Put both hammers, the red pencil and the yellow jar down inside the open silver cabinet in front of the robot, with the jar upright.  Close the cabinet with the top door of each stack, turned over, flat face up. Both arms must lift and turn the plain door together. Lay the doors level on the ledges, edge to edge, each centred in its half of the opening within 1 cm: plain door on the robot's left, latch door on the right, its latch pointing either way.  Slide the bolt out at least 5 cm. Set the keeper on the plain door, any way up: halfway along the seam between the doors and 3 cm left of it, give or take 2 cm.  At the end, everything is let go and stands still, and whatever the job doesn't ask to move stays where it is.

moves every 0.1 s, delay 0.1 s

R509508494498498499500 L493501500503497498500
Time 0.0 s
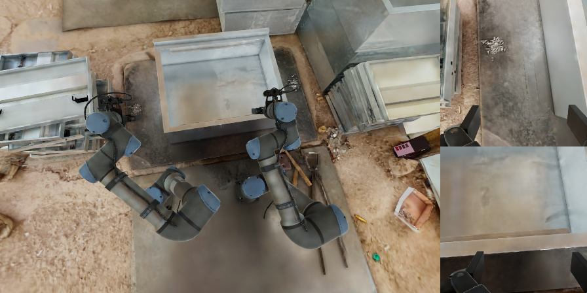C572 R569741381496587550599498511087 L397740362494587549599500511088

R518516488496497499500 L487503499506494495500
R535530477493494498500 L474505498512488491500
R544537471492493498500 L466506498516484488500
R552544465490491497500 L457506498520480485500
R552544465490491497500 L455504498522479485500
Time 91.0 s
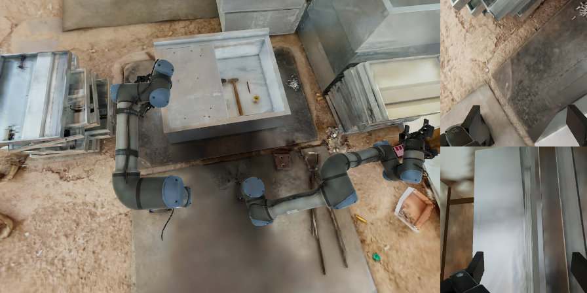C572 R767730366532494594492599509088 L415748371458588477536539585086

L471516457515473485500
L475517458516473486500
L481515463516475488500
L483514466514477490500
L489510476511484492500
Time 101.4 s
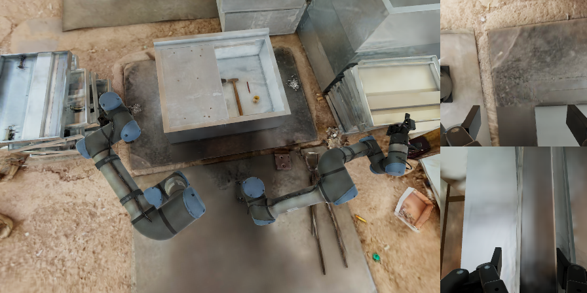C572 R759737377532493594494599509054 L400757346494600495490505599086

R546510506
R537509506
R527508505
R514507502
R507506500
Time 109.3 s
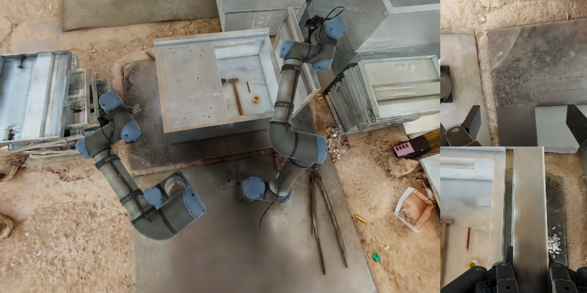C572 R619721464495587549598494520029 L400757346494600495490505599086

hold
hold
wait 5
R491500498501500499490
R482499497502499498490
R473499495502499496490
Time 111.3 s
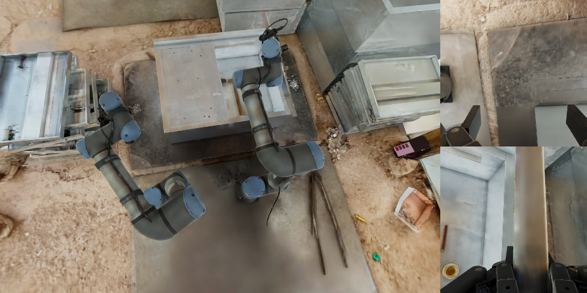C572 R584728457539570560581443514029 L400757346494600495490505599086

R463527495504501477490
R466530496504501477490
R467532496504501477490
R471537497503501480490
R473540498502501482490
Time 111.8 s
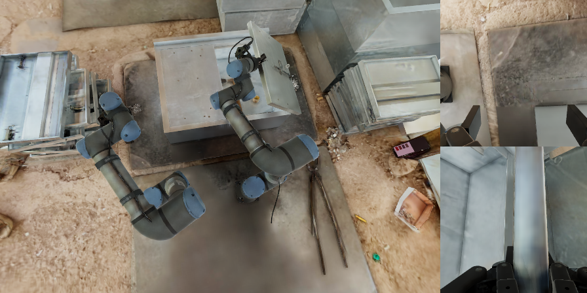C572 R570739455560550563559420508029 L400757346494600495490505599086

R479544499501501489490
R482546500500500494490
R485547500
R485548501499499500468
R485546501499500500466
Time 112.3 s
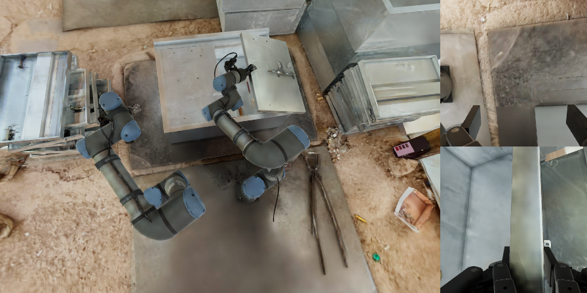C572 R562756455566540564548413505036 L400757346494600495490505599086

R487545500499500500463
R490537500499500499461
R494529500499500499460
R497521501499500499460
R498519500499500500460
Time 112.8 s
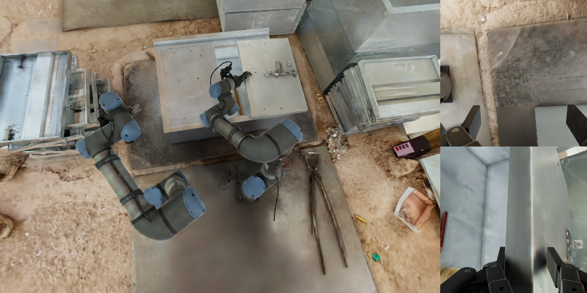C572 R558771455566540564548412505044 L400757346494600495490505599086

R499514500499500500518
R499513499498500500518
R499511499497500500517
R500510499497499499516
R500506500
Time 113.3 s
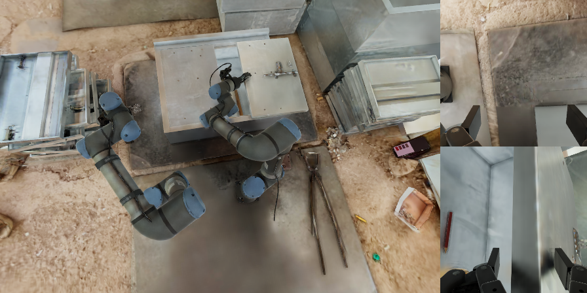C572 R557774455566541563549413505063 L400757346494600495490505599086

R500504500
R500504500
R500504500
R500504500
R500504500
R500504500
R500504500
R500504500
R500504500
R500504500
R500504500
R500504500
R500504500
R500504500
R500504500
R491502492498501500500
R482499484
R477487480495498500500
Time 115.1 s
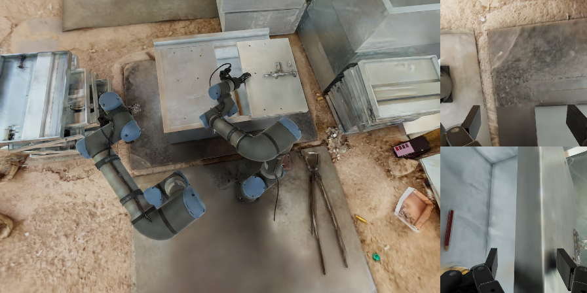C572 R556774454566541563548413506062 L400757346494600495490505599086

R480476483492494500500
R488463490485486501515
R494456495481481503515
R503453501477476504523
R508455502476476504511
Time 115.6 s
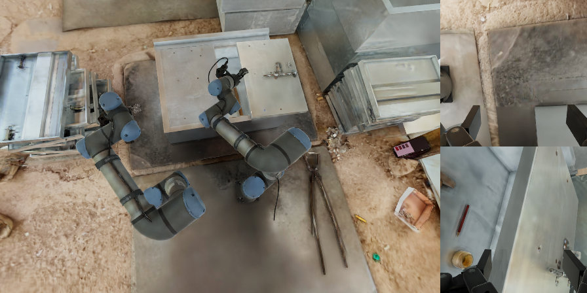C572 R549760448553554565547417530076 L400757346494600495490505599086

R520469504474475503510
R529479505475475503500
R539492508474475503500
R542495509475475504500
R544499509474476504500
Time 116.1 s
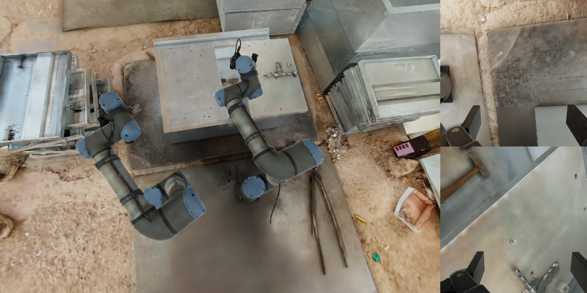C572 R563747451523582552528443578087 L400757346494600495490505599086

R544499508475475504500
R544499509474475503500
R545500509474475504500
R542500508476478504500
R538500506478479504500
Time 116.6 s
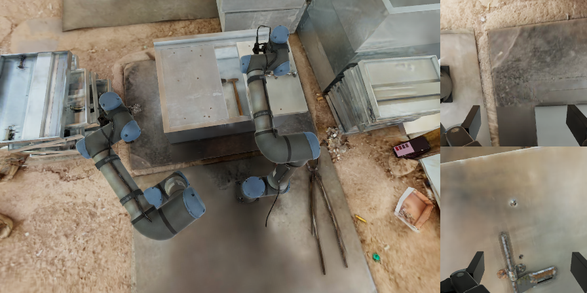C572 R580745455505597525499475597087 L400757346494600495490505599086

R528501505484484502500
R521502504488488502500
R510504501494495501500
R504504501497498500500
R500505499
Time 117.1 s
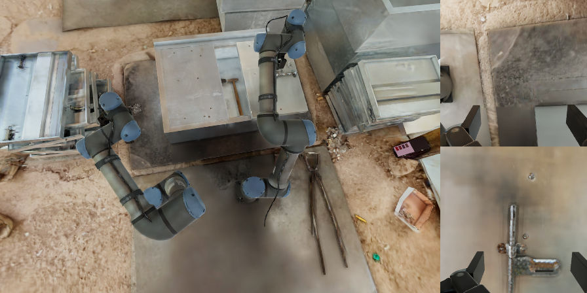C572 R591744457499600506480494598087 L400757346494600495490505599086

R500503500
R500502499
R500502500
R500503499
R500503499
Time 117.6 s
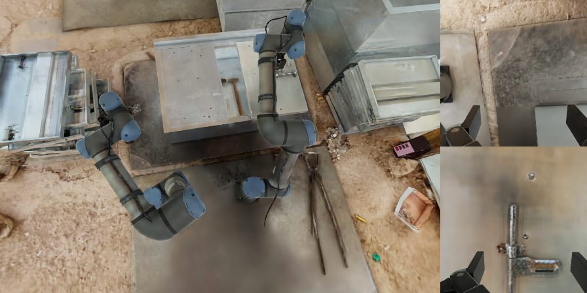C572 R591744457499600506480494598087 L400757346494600495490505599086

R500503499
R500503500
R500503500
R503516498498501501475
R506529495498501501475
R510543493498502501460
R511544492499502501460
R508539495498502501463
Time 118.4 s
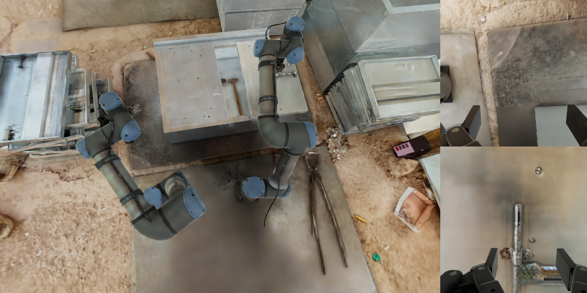C572 R593754455498600505482495598057 L400757346494600495490505599086

R504531497499501501472
R501523500499501500487
R501523499
R500513500
R500508499
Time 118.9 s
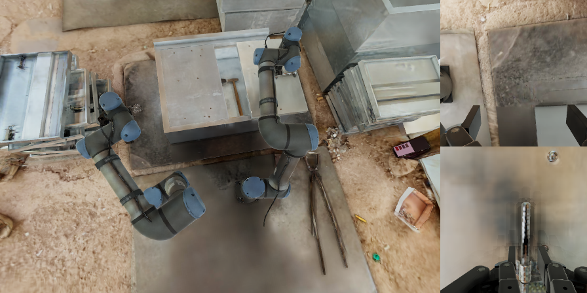C572 R594766455498600504484495599025 L400757346494600495490505599086

R500503499
R500503499
R500503499
R500502499
R500502499
R500502499
R500503500
R500504500
R500504500
R500505500
R500505500
R500505500
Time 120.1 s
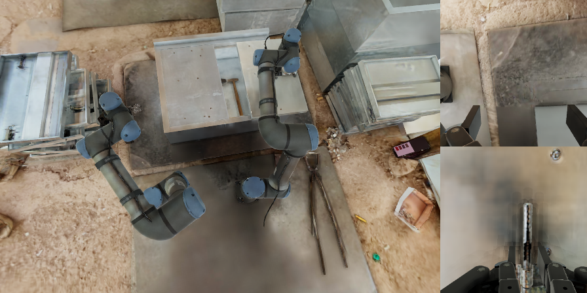C572 R594767454498600504484495599025 L400757346494600495490505599086

R500504500
R500505500
R500504500
R500505500
R500504500
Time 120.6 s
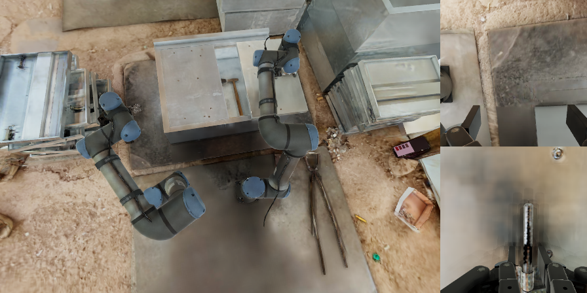C572 R594768454498600504484496599025 L400757346494600495490505599086

R500504500
R500500500
hold
R500499500
hold
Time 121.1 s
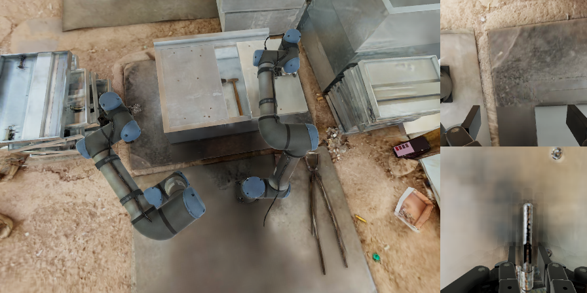C572 R594767455498600504484495599025 L400757346494600495490505599086

hold
R500502500
R500502500
hold
hold
R500500500501500500475
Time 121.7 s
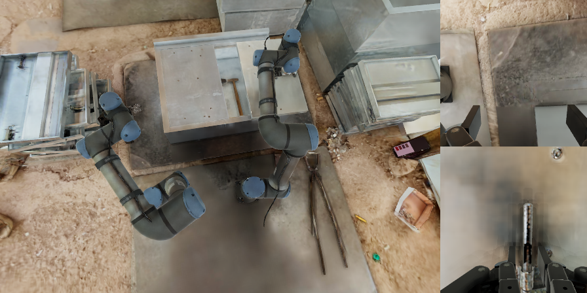C572 R594768455498600504484496599025 L400757346494600495490505599086

R500500500501500500475
R500500500501500500476
R500499499500500500489
R500499499500500500489
R500499499500500500489
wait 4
R498491500
R497483500
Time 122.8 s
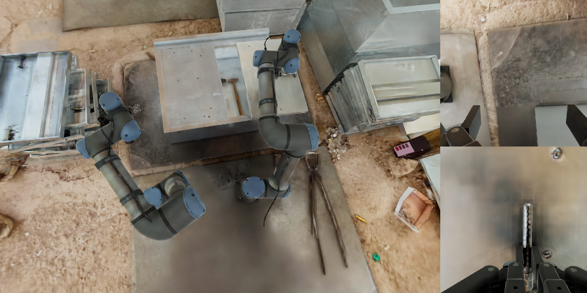C572 R594768454498600504484496599011 L400757346494600495490505599086

R481482501
R467490501501499500490
R452496501
R450497501501498500490
R448497501
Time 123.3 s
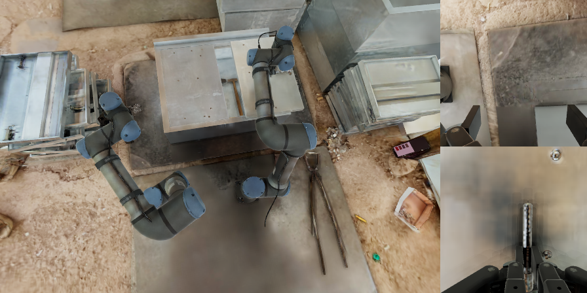C572 R582763454498600504483495598011 L400757346494600495490505599086

R448498501
R453498501501499500490
R456499502
R473505502
R486510502
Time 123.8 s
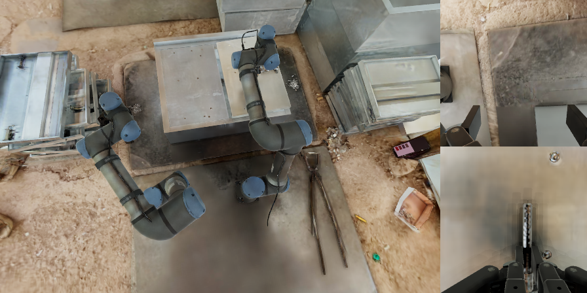C572 R560763454498600505481495598011 L400757346494600495490505599086

R498514501
R499513502
R499510503
R499509504
R499508505
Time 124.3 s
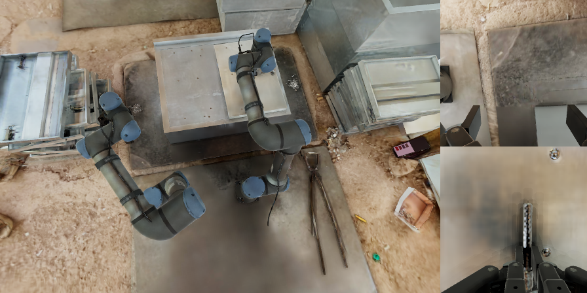C572 R559768455498600505481494598011 L400757346494600495490505599086

R499509506
R499509504
R499510502
R499510501
R498508501
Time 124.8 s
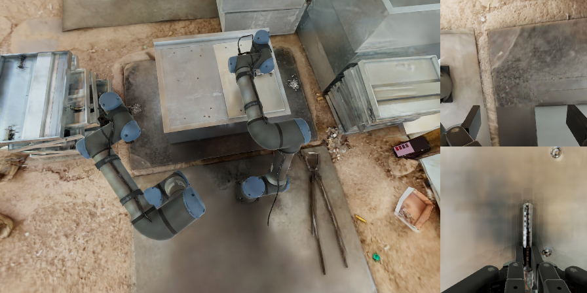C572 R559773456498600505481495598011 L400757346494600495490505599086

R498505501
R499503501
hold
hold
hold
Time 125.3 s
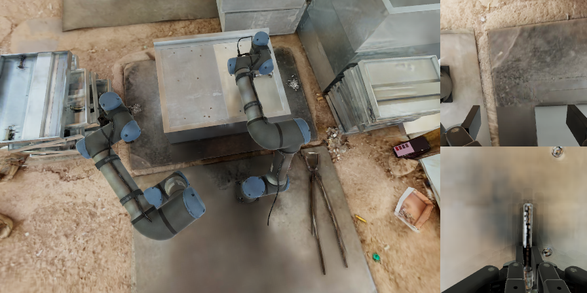C572 R558774456498600505481495598011 L400757346494600495490505599086

R500499501500499500514
R500499501500499500512
R500500501500499500512
hold
hold
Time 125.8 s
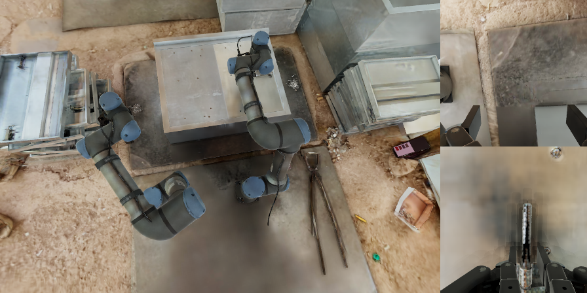C572 R558773456498600505480494598023 L400757346494600495490505599086

hold
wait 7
R489498498
R479496497
R465496494
R460496493
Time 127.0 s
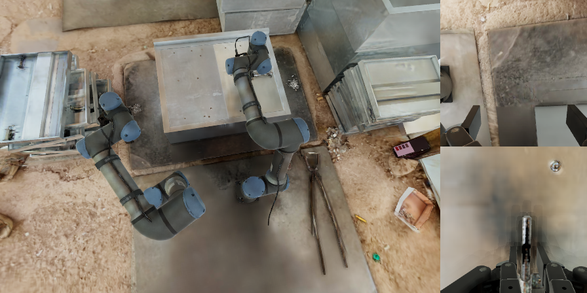C572 R554774455498600505480495598023 L400757346494600495490505599086

R460497492
R466498494
R481498496500500500478
R492498499500500500478
R499498500500501500478
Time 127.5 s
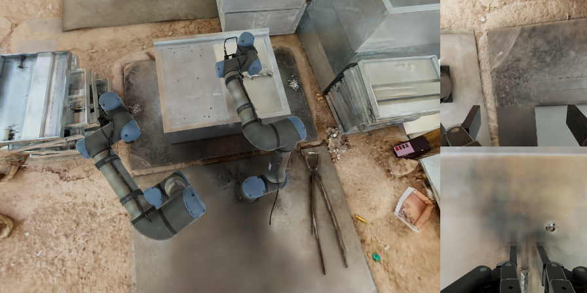C572 R540773453498600504480495598015 L400757346494600495490505599086

R499498500501501500493
hold
hold
R500498500
R500498500
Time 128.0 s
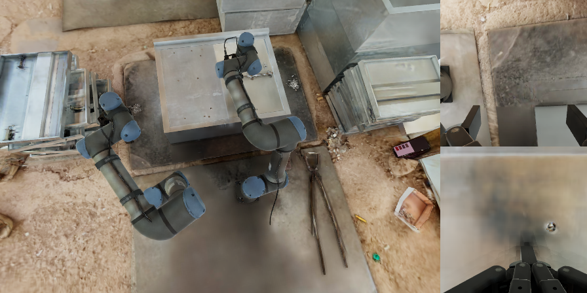C572 R540773453498600505481495598001 L400757346494600495490505599086

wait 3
R508499502
R516499503
R524499505
R525500505
R526501506
R527502505
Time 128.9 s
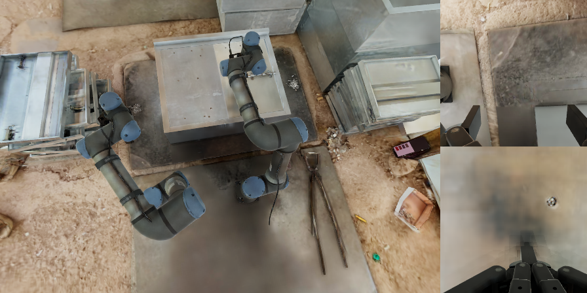C572 R548773454498600506481494598001 L400757346494600495490505599086

R525502505
R523501504
R513501503
R506501501
hold
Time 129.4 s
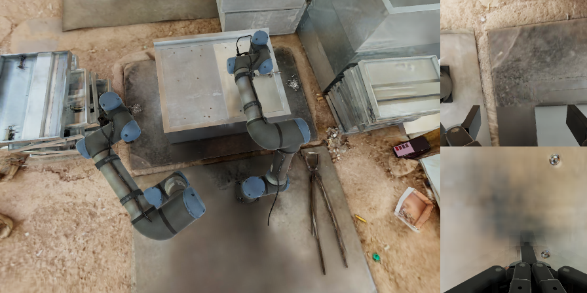C572 R557773456498600506481494598001 L400757346494600495490505599086

hold
R499487500
R497473500
R512462492500499499500
R528464483500498499500
R553482472501496499500
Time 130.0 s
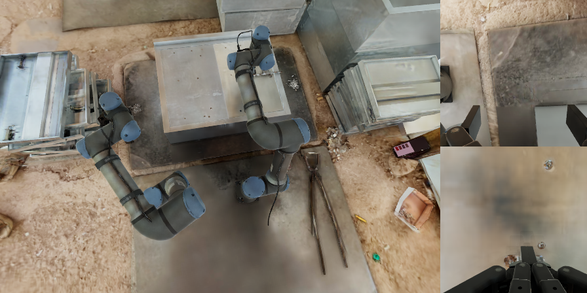C572 R559764455498600505480495598001 L400757346494600495490505599086

R563497469502496499500
R571512465502496499500
R570511466502496498500
R571512465502496498500
R570512465502496498500
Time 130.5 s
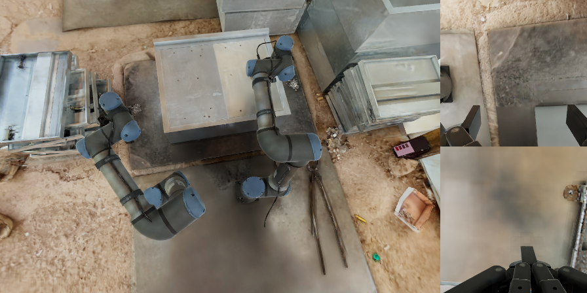C572 R587765440500600507474493596001 L400757346494600495490505599086

R571513465502496499500
R570514465502496499500
R569517465501495498500
R567520464501495498500
R566525464501494497500
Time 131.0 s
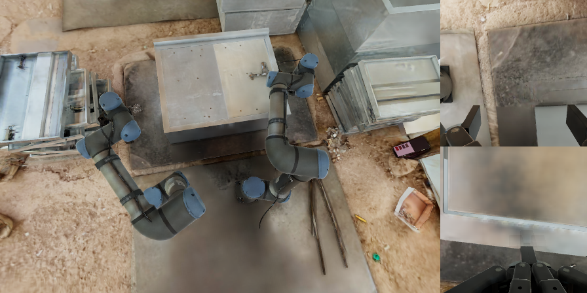C572 R619772425502600509467492594001 L400757346494600495490505599086

R565528464501494497500
R562533464500493497500
R561536463499492497500
R558541463499492496500
R557543463499491496500
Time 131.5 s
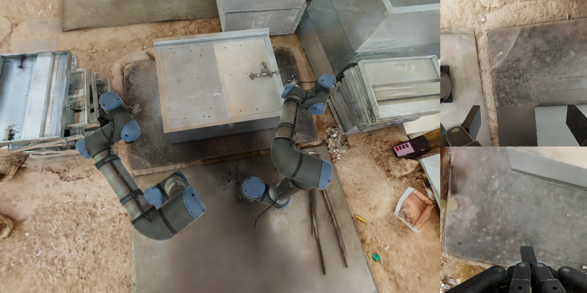C572 R650788407505599509456494589001 L400757346494600495490505599086

R556543464499491496500
R557543464499490496500
R558542464499490496500
R559541463500489497500
R560539463500489497500
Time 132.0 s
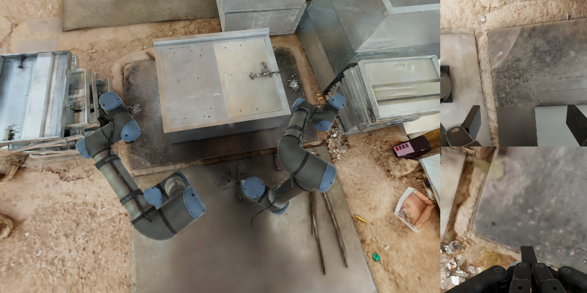C572 R673805393510599510444498582001 L400757346494600495490505599086

R560538464500488497500
R559536465500488497500
R558535467500487498500
R546526474500490498500
R535520481500492499500
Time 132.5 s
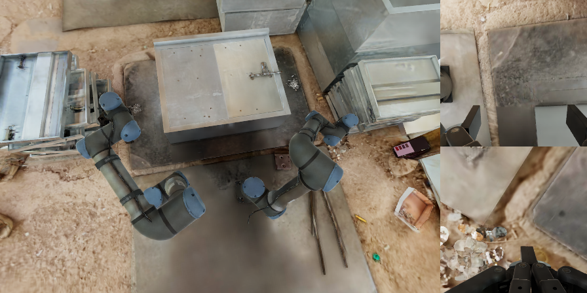C572 R702823376511599512428500569001 L400757346494600495490505599086

R517509491500497499500
R508504496
hold
hold
hold
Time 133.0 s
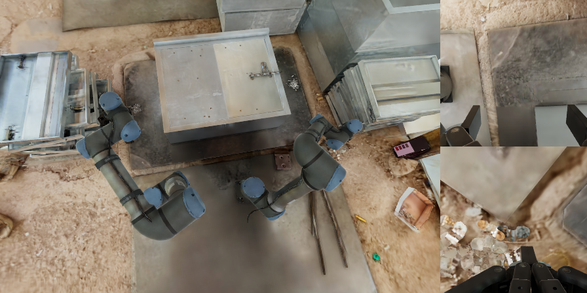C572 R706826374512599512426501567001 L400757346494600495490505599086

hold
R499508502497498503500
R498518504494496506500
R499527506492495508500
R499530505493495507500
R501528503496497505500
R501526502498498502500
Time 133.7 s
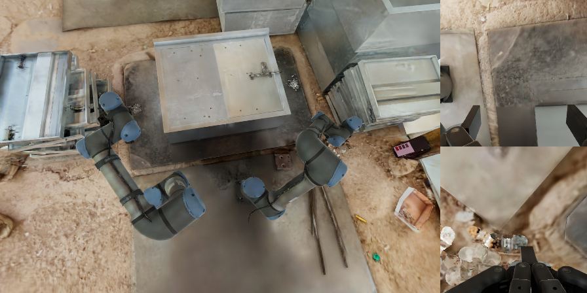C572 R705834375503600504422500563001 L400757346494600495490505599086

R502520501
R503516501
R502509500
R501505500
hold
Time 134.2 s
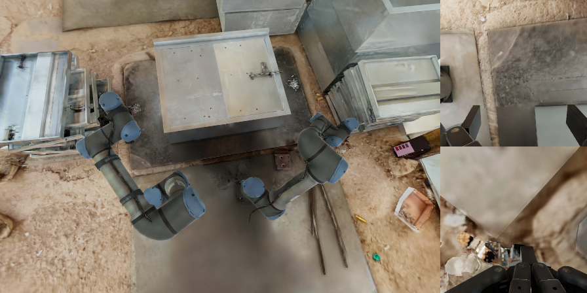C572 R706841376502600503422500562001 L400757346494600495490505599086

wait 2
R500503500
R500503500
R500503500
R500503499
R500504499
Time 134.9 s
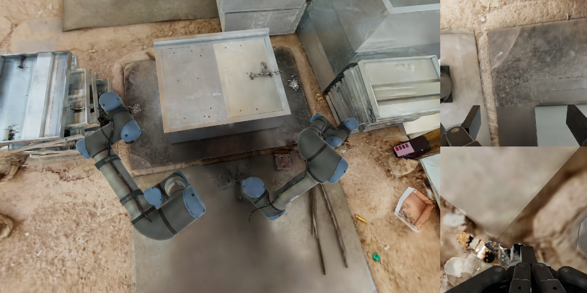C572 R706842376502600503422500562001 L400757346494600495490505599086

R500504499
R500504499
R500503499
R500503499
R500503499
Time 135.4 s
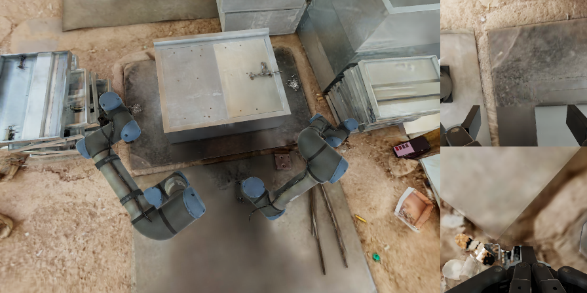C572 R706843376502600503422500562001 L400757346494600495490505599086

R499504499
R499503499
R500500500
hold
R500499500
